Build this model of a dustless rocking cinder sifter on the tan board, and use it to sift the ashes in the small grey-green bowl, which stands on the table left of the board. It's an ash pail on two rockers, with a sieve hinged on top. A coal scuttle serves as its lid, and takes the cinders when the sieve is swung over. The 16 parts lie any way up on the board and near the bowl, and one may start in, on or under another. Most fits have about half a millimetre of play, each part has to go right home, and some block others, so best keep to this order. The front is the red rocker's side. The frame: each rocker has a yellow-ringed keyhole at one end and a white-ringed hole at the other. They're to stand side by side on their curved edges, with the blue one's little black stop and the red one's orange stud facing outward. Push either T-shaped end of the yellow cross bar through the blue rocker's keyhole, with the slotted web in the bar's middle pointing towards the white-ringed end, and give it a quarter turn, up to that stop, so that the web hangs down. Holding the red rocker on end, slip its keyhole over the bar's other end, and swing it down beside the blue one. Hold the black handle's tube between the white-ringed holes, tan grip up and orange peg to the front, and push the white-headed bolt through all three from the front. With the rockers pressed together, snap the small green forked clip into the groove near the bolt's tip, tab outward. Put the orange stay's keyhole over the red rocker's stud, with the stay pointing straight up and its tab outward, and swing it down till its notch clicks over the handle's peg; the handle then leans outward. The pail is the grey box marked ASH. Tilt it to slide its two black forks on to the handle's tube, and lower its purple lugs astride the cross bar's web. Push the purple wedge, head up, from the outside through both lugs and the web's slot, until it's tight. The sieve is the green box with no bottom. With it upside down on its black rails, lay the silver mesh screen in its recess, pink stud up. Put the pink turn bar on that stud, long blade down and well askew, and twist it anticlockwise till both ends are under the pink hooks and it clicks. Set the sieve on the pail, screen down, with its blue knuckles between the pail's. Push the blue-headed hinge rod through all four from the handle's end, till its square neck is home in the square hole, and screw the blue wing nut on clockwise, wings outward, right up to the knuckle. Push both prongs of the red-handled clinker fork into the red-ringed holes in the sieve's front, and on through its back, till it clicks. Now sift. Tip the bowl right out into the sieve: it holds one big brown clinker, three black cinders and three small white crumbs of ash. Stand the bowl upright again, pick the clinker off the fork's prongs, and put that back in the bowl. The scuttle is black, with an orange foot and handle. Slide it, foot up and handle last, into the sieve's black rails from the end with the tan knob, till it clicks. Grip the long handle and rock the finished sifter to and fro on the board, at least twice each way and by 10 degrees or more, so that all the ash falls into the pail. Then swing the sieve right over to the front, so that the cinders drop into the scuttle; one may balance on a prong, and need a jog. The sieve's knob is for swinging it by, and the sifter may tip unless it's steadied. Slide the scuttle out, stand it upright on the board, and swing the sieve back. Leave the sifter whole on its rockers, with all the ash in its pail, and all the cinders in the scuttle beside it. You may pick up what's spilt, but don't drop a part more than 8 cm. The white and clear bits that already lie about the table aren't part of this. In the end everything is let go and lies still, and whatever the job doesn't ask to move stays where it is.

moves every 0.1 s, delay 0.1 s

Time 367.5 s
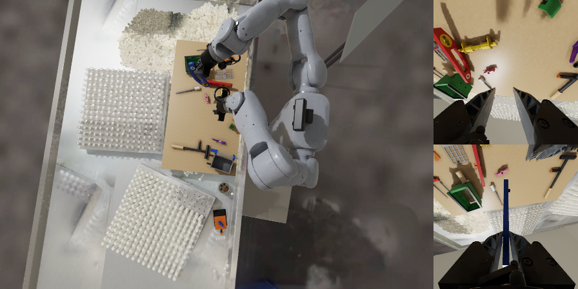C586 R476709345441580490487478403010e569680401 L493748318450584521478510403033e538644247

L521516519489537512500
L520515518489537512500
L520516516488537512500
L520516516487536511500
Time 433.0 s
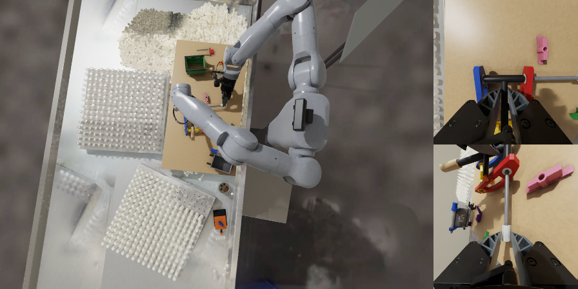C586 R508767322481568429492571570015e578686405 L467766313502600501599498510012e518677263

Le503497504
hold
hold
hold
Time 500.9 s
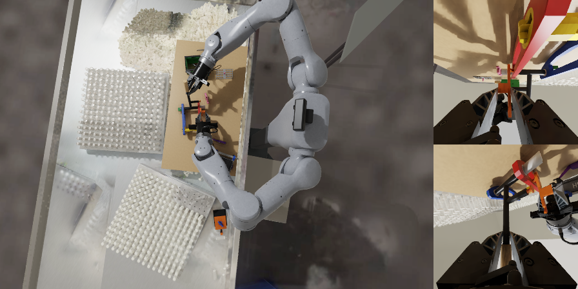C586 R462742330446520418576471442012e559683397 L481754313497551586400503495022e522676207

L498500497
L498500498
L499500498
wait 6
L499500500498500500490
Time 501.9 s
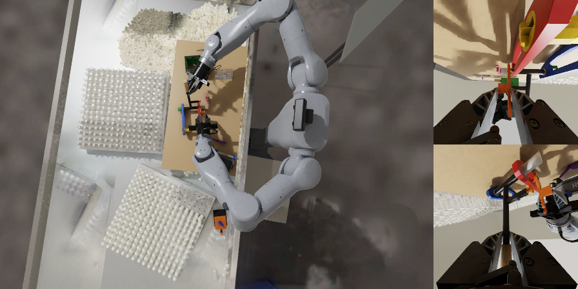C586 R463742330446520418576471442012e559683397 L481754313496548588400503494022e523677205

L499501501496500500490
L500501502495500500490
L500500503495500500490
L501500503495501500490
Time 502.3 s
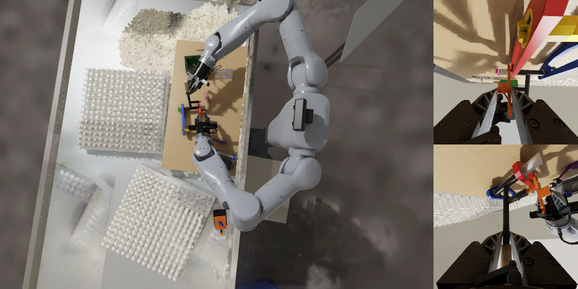C586 R463742330446520418576471442012e559683397 L480754312495552585400503493022e523675207

L502500504495501500490
L502500504495501500490
L502500503495501500490
L502500502499501500490
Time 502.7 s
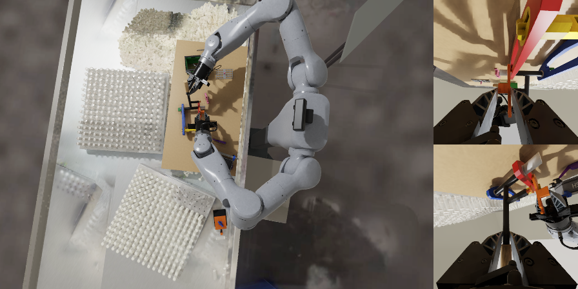C586 R463742330446520418576470442012e559683397 L480754313495557582400502493022e523673209

L501500501503501500490
L501500500505501500490
L502500499505501500490
L503500500503501499490
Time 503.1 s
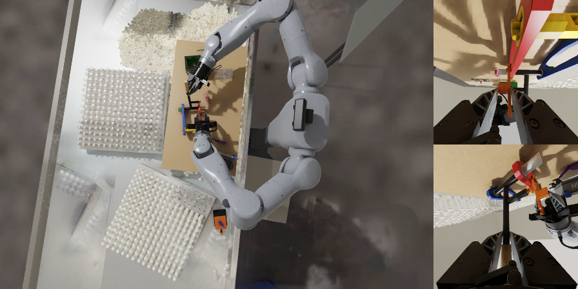C586 R463742330446521418576470442012e559683397 L480754313495556583400502493022e523673208

L503500501
L502500501
L503500501
L503500502
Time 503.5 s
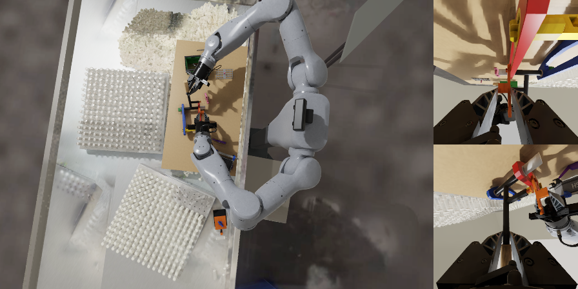C586 R463742330446521418576470442012e559683397 L480754313496554584400503494022e523674208

L503500502
L503500502
L503500502
L503500502
L503500501
L502500501
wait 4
L500500501499500500490
L498500502497500500490
L498501503492500500490
L498501504488500500490
L499501504487500500490
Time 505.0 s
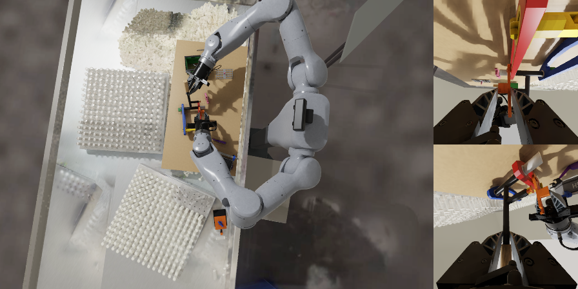C586 R463742330446521418576470442012e559683397 L480754314497560580400503494022e522672210

L498501504487500500490
L498501502492500500490
hold
L499501498
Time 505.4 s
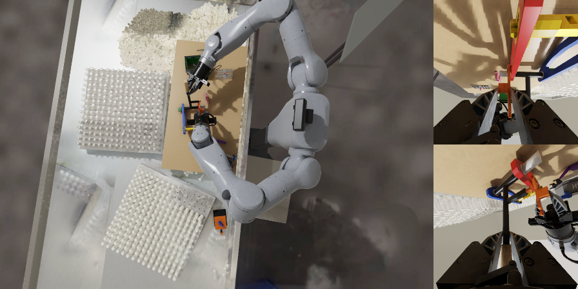C586 R463742330446521418576470442012e559683397 L480755315497570572400503493022e522668216

L499501498
L499501498
L499501498
L499501498
L499501499
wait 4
L499500498504500501490
L499500497507500501490
L500500496509499500490
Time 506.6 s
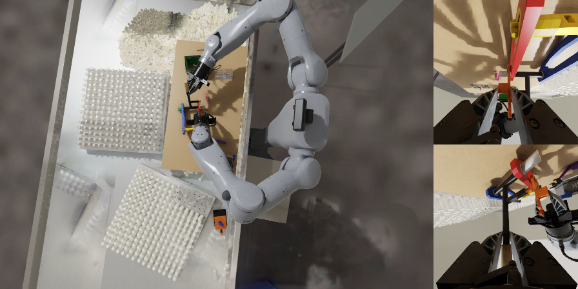C586 R463742330446521418576471442012e559683397 L479755315497568573400502494022e522668215

L500499496510500500490
L500499496510500500490
R501502500 L500499496510499500490
R501502500 L500499497510500500490
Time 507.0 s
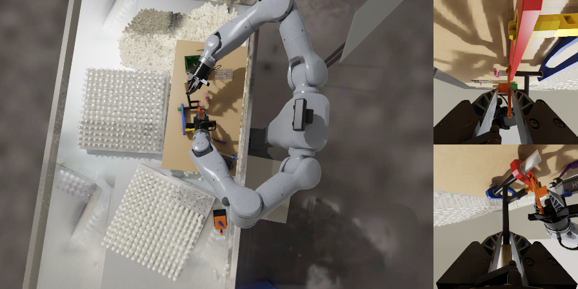C586 R462741330446520418576471442012e559682397 L479754314496559581400502494022e522672210

R501502501 L500499497509500500490
R501503501 L499500500501500500490
R501503500 L499500502494500499490
R501503501 L500500503495500500490
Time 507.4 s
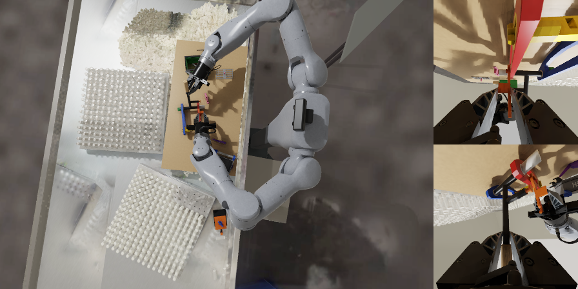C586 R462741330446520418576471442012e560682397 L479754312496552586400503494022e522676207

R501503501 L500499501
R501503501
R501503501
R501503501
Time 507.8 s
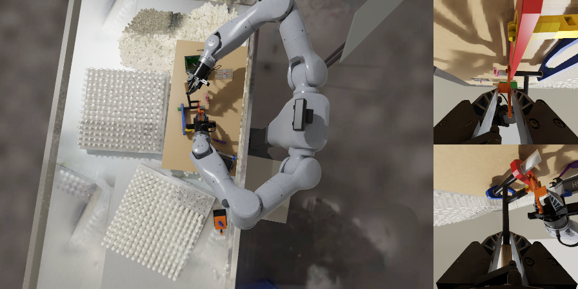C586 R462741329446520418576471442012e560682397 L479754313496556583400502494022e522674209

R500503501
R500503500
R500502500
R500502501
R500502501
R500502500
R500502500
R500502500
R500502500
R500502500
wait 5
L499501503493500499490
L499501505486500498490
L500502507482501499490
L500502507481501500490
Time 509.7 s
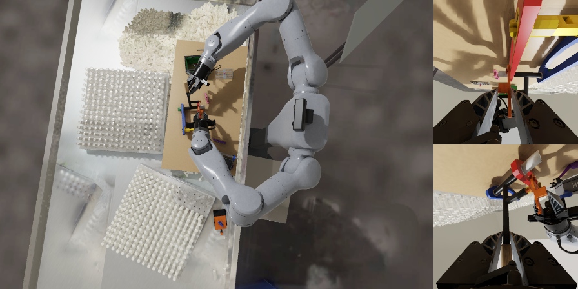C586 R462742329446520418576471442012e559682397 L479755314497565576400504493022e522670213

L500503507480501499490
L500503507480501499490
L500504507481501499490
L500504507481501499490
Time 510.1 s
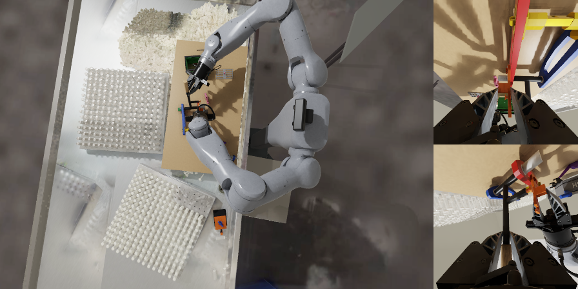C586 R462742329446520418576471442012e559682397 L479755316499582558400504492022e522663225

L500505506481501499490
L500505506481501499490
L500505506483501499490
L500505506485501499490
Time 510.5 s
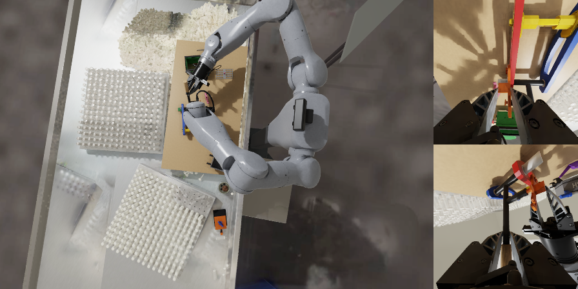C586 R462742329446520418576471442012e559682397 L479757318501594534400504492022e522660241

L499503504491501500490
L499502503
hold
hold
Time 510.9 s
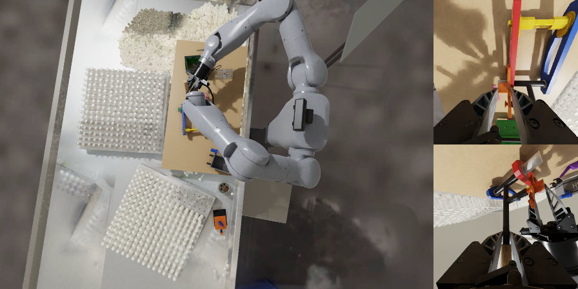C586 R462742330446520418576471442012e559683397 L479758319502598521400504493022e523661251

hold
R499500501499500499490 L500502501497500500490
R497501502498500497490 L500502501495500500490
R497500502498500497490 L500502501494500500490
L499503501493500500490
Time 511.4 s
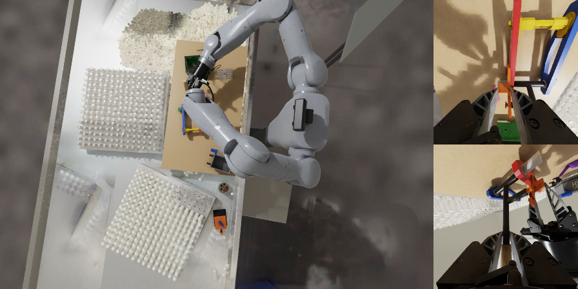C586 R462742330446521418575468443012e559683397 L479759320502599517400504492022e524661253

L499502501496500500490
hold
Le503499505
Le503499505
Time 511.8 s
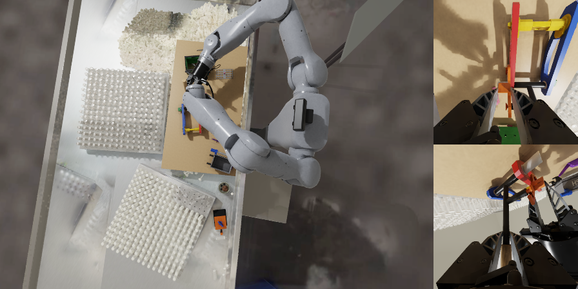C586 R462742330447521418575467443012e559683397 L479759320502599512400503492022e524662257

hold
hold
hold
R500500500499500500490 L500502500496501500490
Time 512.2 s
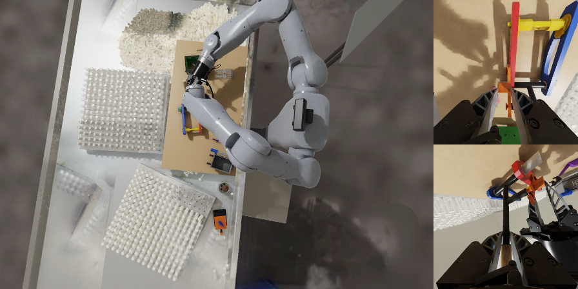C586 R462742330446521418575467443012e559683397 L479759320503599513400504492022e525661258

R499501502498500499490 L500502500493501500490
R499502503 L499503502493500500490
R499502502 L499503502493500500490
R499502501 L499503502493500500490
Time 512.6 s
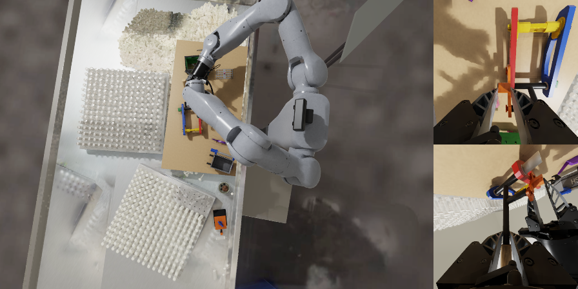C586 R462742330447519417575465444012e558683397 L479760320503600504400504492022e526663264

R499502501 L500503501492501500490
R500501501 L500503501492501499490
R500501502 L500503502493500499490
R500501502 L499503502495500500490
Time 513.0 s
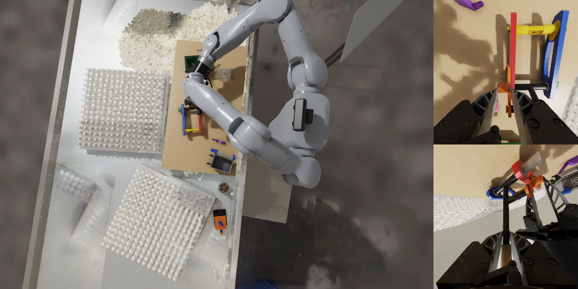C586 R462742330447519417575465444012e558683397 L479760320504600494400504492022e527667271

L500503502496500500490
L500502501
L500501501501500501490
L500500500504500501490
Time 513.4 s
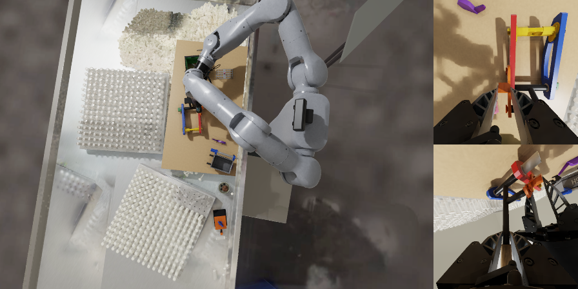C586 R461743331447520418575465443012e558684397 L478761321504599490400503492022e528669274

L501499499506500500490
L501499499504501500490
hold
hold
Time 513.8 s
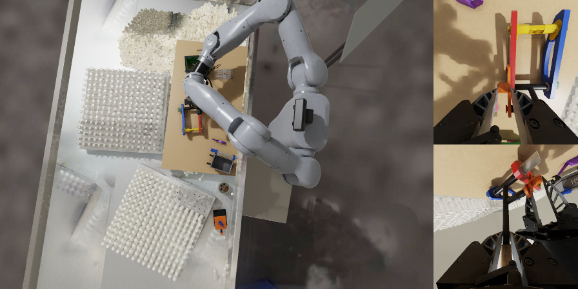C586 R462742331447520418575465443012e558683397 L479761321504600495400503492022e527667270

hold
hold
L500500499500500500514
L500500499500500500511
L500500500500500500509
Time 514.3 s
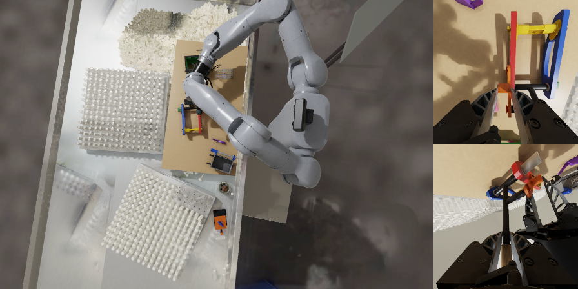C586 R462742331447520418575465444012e558683397 L479761320503600495400503493027e527666270

hold
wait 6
L500488501
L500477501501499499500
L502466505509495496500
